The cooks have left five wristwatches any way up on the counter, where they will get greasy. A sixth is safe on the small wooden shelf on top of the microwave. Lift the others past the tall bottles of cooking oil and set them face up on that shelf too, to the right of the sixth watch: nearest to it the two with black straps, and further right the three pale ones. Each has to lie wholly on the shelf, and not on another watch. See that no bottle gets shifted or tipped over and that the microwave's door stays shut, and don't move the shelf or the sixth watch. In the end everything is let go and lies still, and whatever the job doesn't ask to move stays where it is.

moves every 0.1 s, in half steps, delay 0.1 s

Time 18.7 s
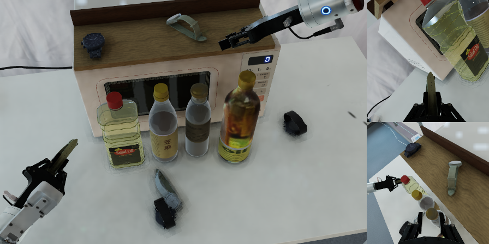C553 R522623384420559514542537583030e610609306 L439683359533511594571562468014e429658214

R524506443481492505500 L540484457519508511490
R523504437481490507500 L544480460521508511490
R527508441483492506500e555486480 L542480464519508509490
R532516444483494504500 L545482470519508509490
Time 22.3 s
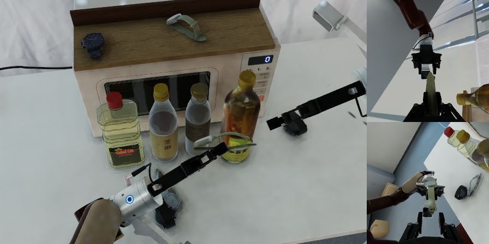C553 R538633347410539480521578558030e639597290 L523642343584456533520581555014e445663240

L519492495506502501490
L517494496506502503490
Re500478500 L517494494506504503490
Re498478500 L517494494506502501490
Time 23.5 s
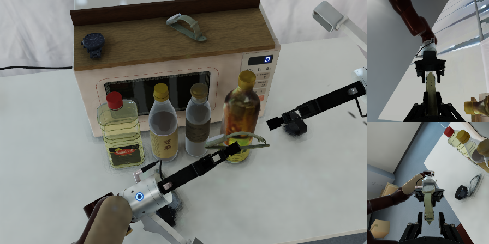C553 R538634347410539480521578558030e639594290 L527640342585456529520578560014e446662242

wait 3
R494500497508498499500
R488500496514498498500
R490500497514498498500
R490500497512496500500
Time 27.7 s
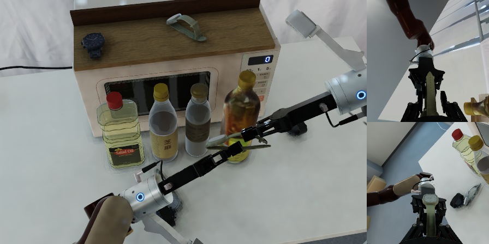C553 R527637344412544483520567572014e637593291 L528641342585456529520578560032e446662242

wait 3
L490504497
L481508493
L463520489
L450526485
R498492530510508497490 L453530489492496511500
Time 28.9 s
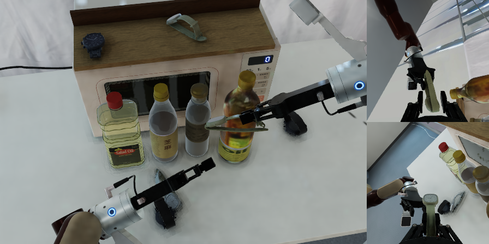C553 R527636354413548496529558577014e637592291 L516649338588469537507584554032e437661233

R496474556520512499490 L486512496490492517500
R498476556519512497490e495504505 L489510494490492517500
R501474563519514495490 L486516498487490520500
R498472558519512497490 L489512494490492517500
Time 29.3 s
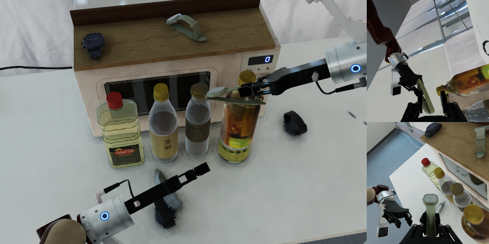C553 R528631368415551514540544581014e635591293 L512654338588489546488589543032e432660226

R500474559519512497490 L491512495490492517500
R501470565519512497490 L488516496487492518500
R499470561519512497490 L488512496488492516500
R495472564519512495490 L488514496487490518500
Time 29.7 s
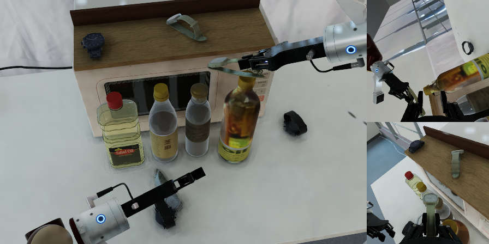C553 R529626381419551529549531581014e632590295 L510658338585505552474591533032e429658222

R491474565521512495490 L488516496487490520500
R490474559519512495490 L490512497490492517500e485488494
R482482558519512495490 L490512497488492516500e484488498
R471482564523514495490e466514523 L490518497485490522500
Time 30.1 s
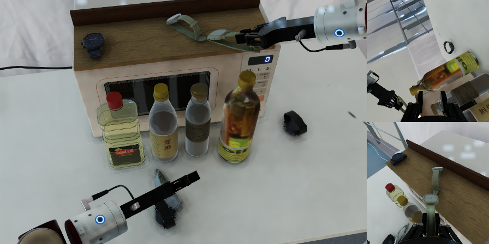C553 R528623393424550542557519580014e629590298 L507662337580520557461589523032e427657220

R473488551519512497490e469518520 L494510497490492517500
R471500548516510498490 L494508497490492517500
R471508561519512497490 L490516499485490520500
R471512550515510496490 L494508499490494517500
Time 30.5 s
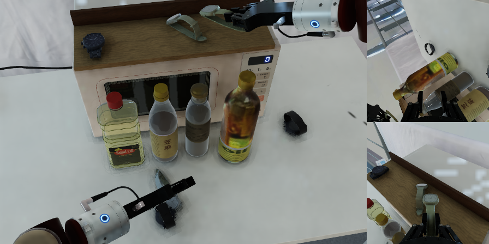C553 R523621405430545556565505576014e623592301 L504667337571538559447584510032e426656221

R485510522506504499490 L490512499487492518500
R495504505 L484520498482488526500
L486520496482488528500
L488518498482488526500
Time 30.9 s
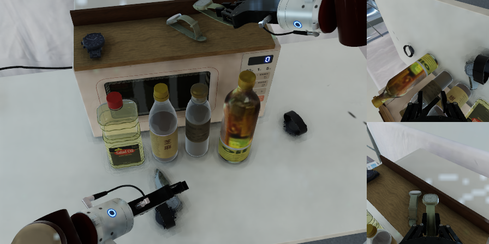C553 R520622410433543560567501574014e618593304 L500673337557557558432574494032e426655225

L486518498482488526500
L484518498482488526500
L482520497482488526500
L482522497480486527500e496474558
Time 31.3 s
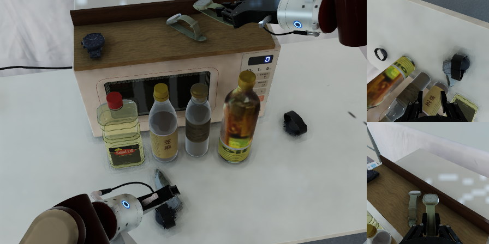C553 R520622410433543560567501574014e618593304 L495678336538576554421556477032e427653234

L484524500480486527500e488460567
L482522501482490528500
L490514501490496517500
L487512506496496514500
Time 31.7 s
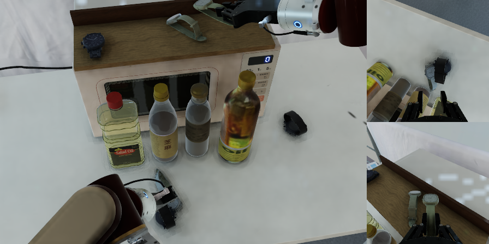C553 R520622410433543560567501574014e618593304 L492683335519587545415537463032e425645246

L495520503493496509500e487458533
L497516504493498509500e489460533
L493512507497496510500
L497514504497498508500
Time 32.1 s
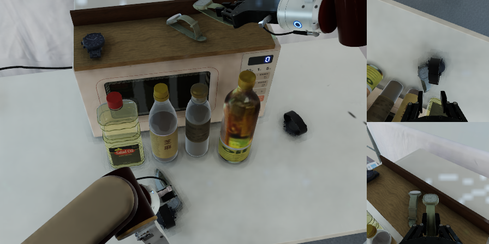C553 R520622410433543560567501574014e618593304 L490687336511590541414530459032e422637252

L500514502495498507500e499472524
L498512502495496507500e498466528
L497504504
hold
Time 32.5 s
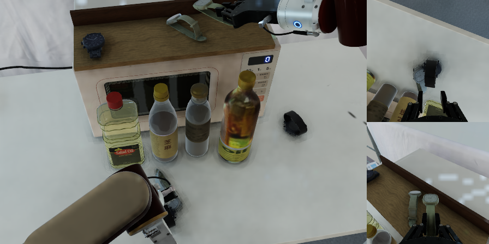C553 R520622410433543560567501574014e618593304 L490690336505592539413524456032e422633257

Le497490506
Le497490506
hold
hold
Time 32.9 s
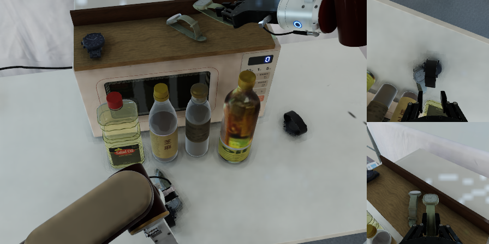C553 R520622410433543560567501574014e618593304 L490689336506592539413524456032e422632257

hold
R500504502500504500490
R498510502500508500490
R492512497498506502490
R493512495498506502490
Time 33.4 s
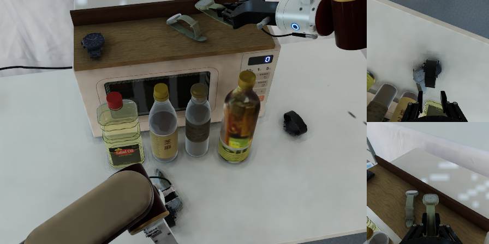C553 R520623411435543563570501571014e618594304 L490689336506592539413524456032e422632257

R494512499500508500490
R492510497
R495510495498502502490
R496512497498504502490
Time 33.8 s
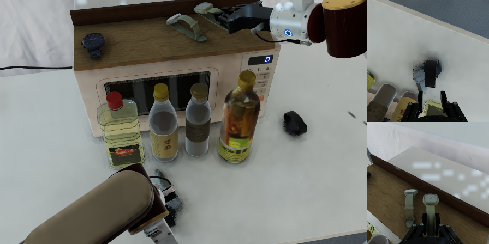C553 R520626411438543565573502568014e618595304 L490689336506592539413524456032e422631257

R496510497
R494510497500502500490
R496512499
R494512497
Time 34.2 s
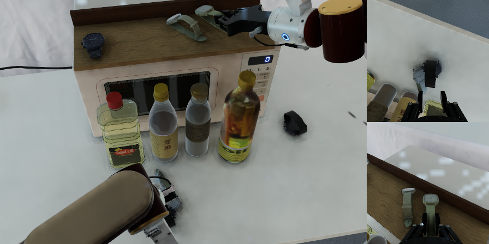C553 R520628411440543567575502566014e618596304 L490689336506592539413524456032e422631257

R496512497500502502490
R498514500
R497512495
R498508498
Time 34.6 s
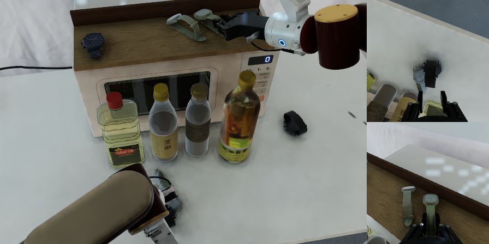C553 R519630411440543568576503566014e617598304 L490689336506592539413524456032e422631257

R498508498
R498510498
R498510500
R498512500
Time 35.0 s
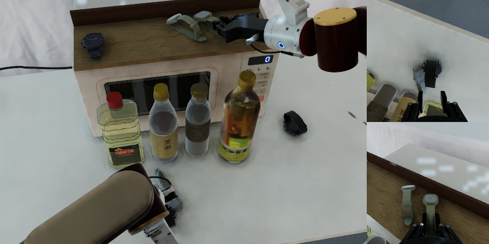C553 R519631411440542568575503566014e617598304 L490689336506592539413524456032e422631257

R500514498
R500514498
R500500500500500500490
hold
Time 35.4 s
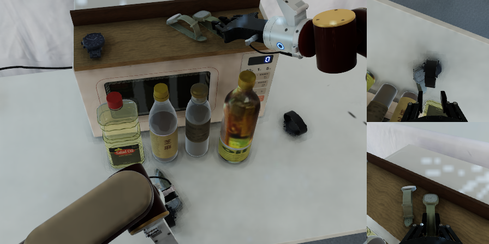C553 R519632412439541568575503566014e617599304 L490689336506592539413524456032e422631258

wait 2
R500502500500500500526 L502506502500500500505
R500502500500500500526 L503512507500500498505
R500502500500500500520 L503512507e494476511
R500500500500500500505 L501514504e492468515
L495510507
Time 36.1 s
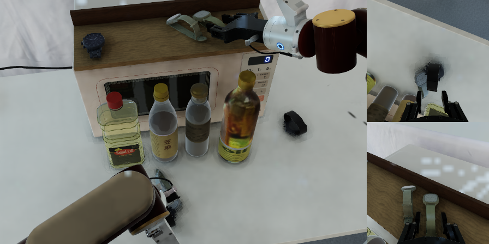C553 R519632412439542568575503566038e617599304 L491692337507592539414525456036e422630258

L499512504
R502496498 L501512504
R505494495 L503512507e498474514
R505492495 L501514504e496468514
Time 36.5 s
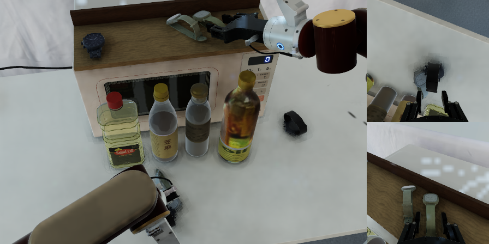C553 R519632411439542568575503566038e617598304 L491694338507592539414525456036e422627260

R505488495 L495510507
R505484493 L497512506
R507484493 L501512506
R507484493 L501512506e501482510
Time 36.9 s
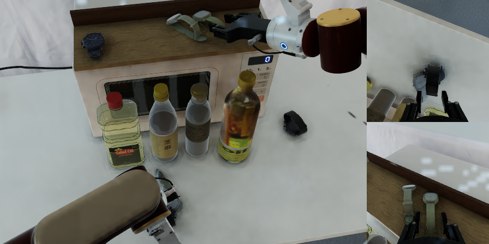C553 R520630410440542568575503566038e619598303 L491696339507592539414525456036e421624262

R507486493 L501514504e500478512
R505486493 L497510506
R505486493 L501512504
R505484493 L503514505
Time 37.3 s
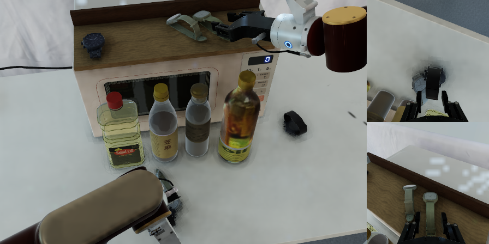C553 R521629409440542568575503566038e621597303 L491698340507592539414525456036e422622263

R507484493 L501514504
R507484493 L500508502e501484508
R507484493 Le499480508
R505484493
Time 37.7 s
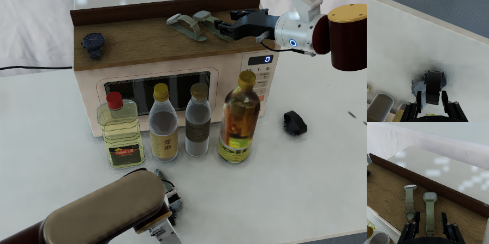C553 R523626408440542568575503566038e622596302 L491700341507592539414525456036e422621264

R503490496
R500494498
R500496498
hold
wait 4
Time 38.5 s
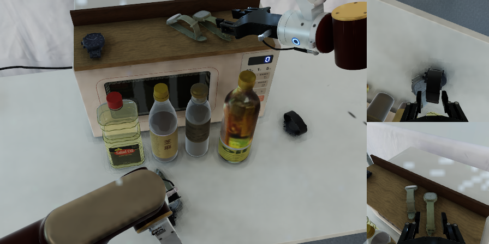C553 R523625407439542568575503566038e623596301 L491700341506592539414525456036e422620265

hold
hold
L500500500500502500464
L500500500500502500464
L500500500500500500476
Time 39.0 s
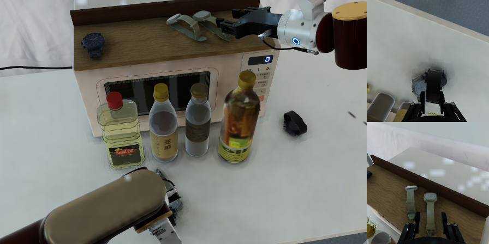C553 R523625407439542568575503566038e624596301 L491700341507592539413525456023e422620265

L500500500500500500479
L498500500500500500479
L500500500500500500479
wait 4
R498504471492500511500 L500474500505500495490
R494508441482500524500 L500446500508502489490
R497512453487498518500 L501452504507500491490
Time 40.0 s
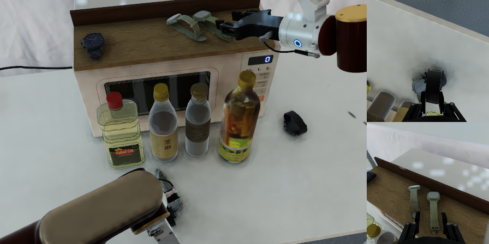C553 R523625403437541566575510565038e626597300 L491697341509591540414527457022e421619263

R497512451487498518500 L503456507512500484490
R493510436482498526500 L504450503520502475490
R496512455488498516500 L496464499514500484490
R496514455487498518500 L500468498512502484490
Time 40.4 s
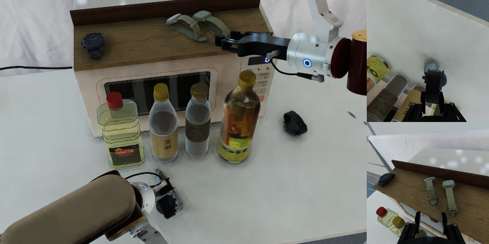C553 R522626392430537561571528564038e633601295 L491688342520585549418542461022e414617255

R491510438484498528500 L504456503520504475490
R494516455490498517500e521528479 L494472501512500484490
R492518454488498516500e519530478 L500474498513500482490
R490512440482498528500 L504458503520502473490
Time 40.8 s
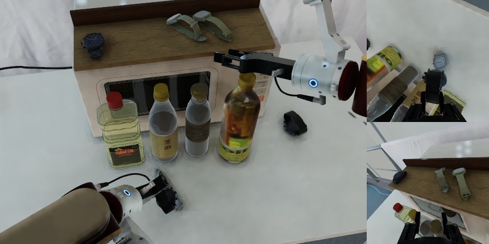C553 R520628382424532557565544562038e638605291 L492681342532576557425557467022e409616247

R488522430481496532500 L492456503520500471490
R488524432481496532500 L497458504520502471490
R486528431481496532500 L497460506520500471490
R485528433481496532500 L495464505520500471490
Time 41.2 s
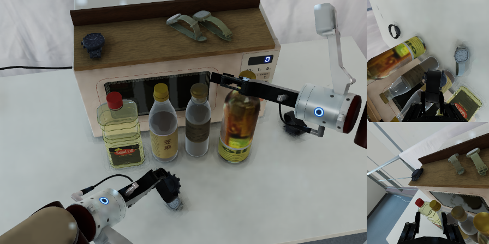C553 R517630367416518552549568555038e643611284 L492670344550554568442579480022e404616235

R488532432481498532500 L493466507520500471490
R490534430481498532500 L491472509518498472490
R493530452487498518500 L491486505510498483490
R496532455488500514500 L493488505510500485490
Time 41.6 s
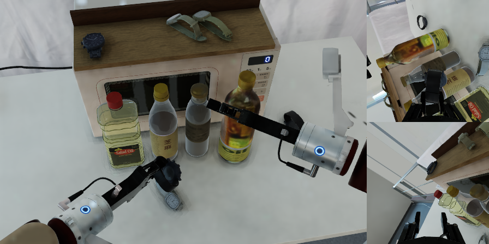C553 R515634356413506549533581548038e645615280 L491664345558536573457590490022e403617230

R496526443486502524500 L497476510515500478490
R495532447485500518500e505532477 L493486507513498482490
R495536447484500516500e503534476 L495486507513498482490
R498530443482504524500 L499476508516498476490
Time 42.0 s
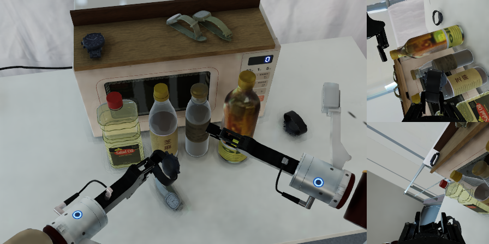C553 R514638347413498549522589541038e646619276 L490660346561520576470595499022e403619229

R495532449485502518500 L497484508511498481490
R481528463483502518500 L499482506513498480490
R471518476480504525500 L501468508520498473490
R477516480488502516500 L503470507520498471490
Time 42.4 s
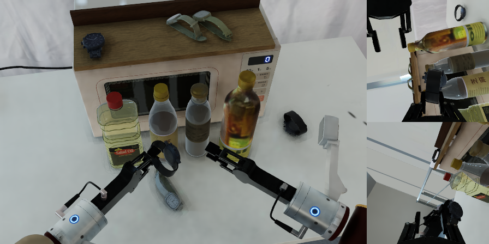C553 R512641339415490552508595530038e646625274 L491654348563500578486598511022e404622230

R493514493 L503470507522498473490
R502504502e499514490 L505468505522498475490
Re500514488 L506472503517496478490e521540509
R502504502 L506478503513498482490e520536505
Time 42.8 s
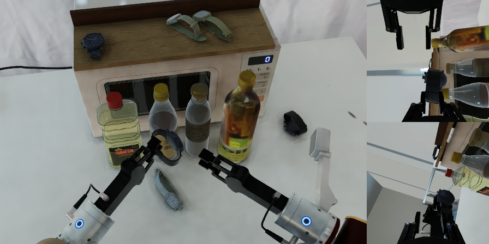C553 R510643337416488553504596527038e644629273 L492647349559476577506596526022e408629233

R500504500 L504482501512498486490
L504484503510498489490
L504486501507498491490
L504484501509498491490
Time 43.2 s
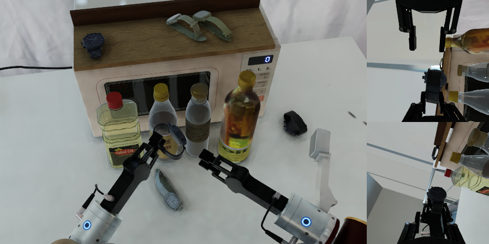C553 R510643337416488553504596527038e644630273 L493643349555464575515593534022e411634234

L504484501509498491490
L504486501507500493490
Re499512490 L502490500505500495490
Re499512490 L500496500
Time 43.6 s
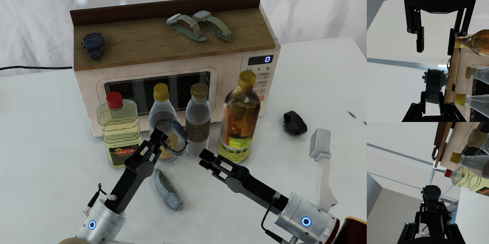C553 R510643337416489553504596527038e644630272 L494640349552456573520590539022e413637236

hold
hold
hold
hold
hold
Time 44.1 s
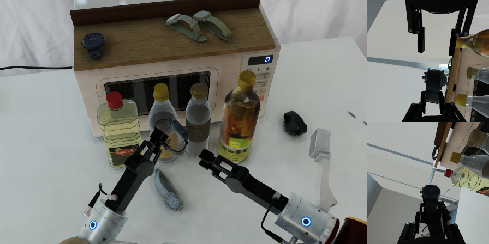C553 R510643337416488554504596527038e644631272 L494640349552456573520590539022e413637236

hold
hold
R494500501
R488500502
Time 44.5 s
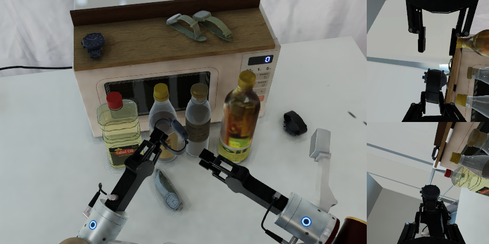C553 R510643337416489554504596527038e643632272 L494640349552456573520590540022e413637236

R488500502
R489498507
R489498507502498498500
R489498505
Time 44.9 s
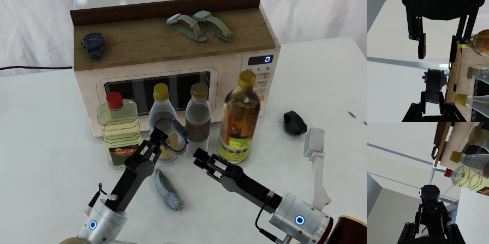C553 R508644338416489553504596527038e642633273 L494640349552456573520590540022e413637236

R489498507e490514501
R487500506e488516500
R491498507
R491498507
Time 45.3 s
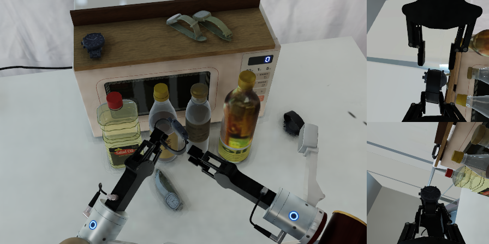C553 R505643339416489552504596528038e640635273 L494640349552456573520590540022e413637236

R489496507
R491496507
R489496507
R489496508
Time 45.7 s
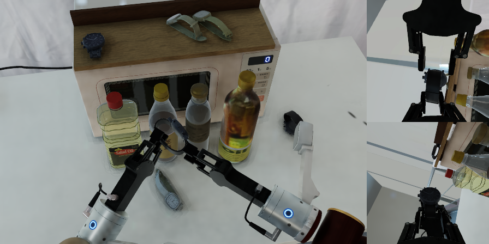C553 R503643340416489553504596527038e638636274 L494640349552456573520590540022e413637236

R489496507
R491496507
R489496507
R489496507
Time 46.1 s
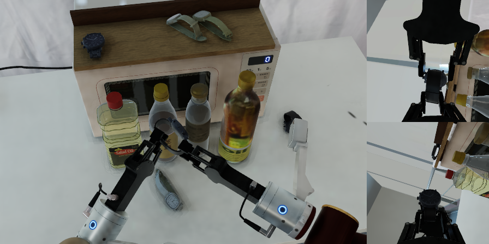C553 R501643341416489553504596527038e636637276 L494640349552456573520590540022e413637236

R493498503
Re497508495
hold
hold
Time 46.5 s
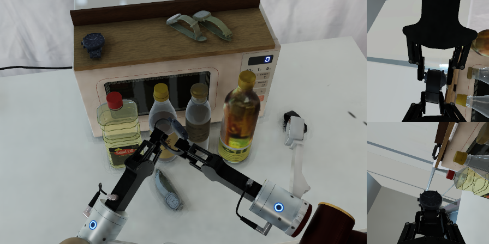C553 R500643342416489552504596528038e635638276 L494640349552456573520590540022e413637236

hold
hold
R500500500500500500462
R500500500500500500462
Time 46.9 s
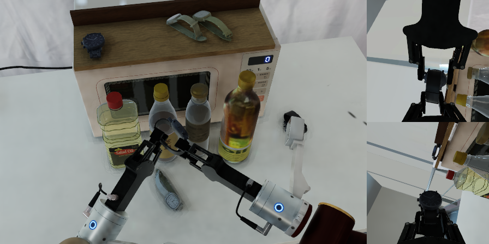C553 R500643342416489552504596528032e635639276 L494640349552456573520590540022e413637236

R500500500500500500475
R500500500500500500480
R500500500500500500480
R500500500500500500480
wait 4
L500498500500500500519
L500498500500500500519
